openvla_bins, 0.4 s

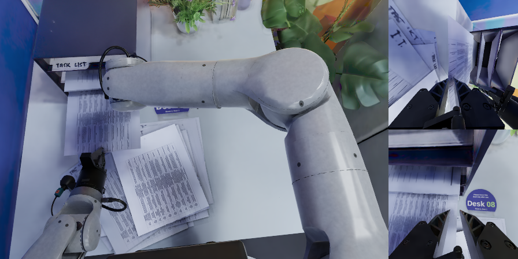R -170 -98 796, -13 -3 99, 99 -10 13, 18. L -255 61 777, -1 -62 78, -5 -78 -62, 9. Camera 853, 0 -36 -93

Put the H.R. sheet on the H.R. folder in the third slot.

156 130 117 128 129 129 61 125 94 145 117 129 128 0
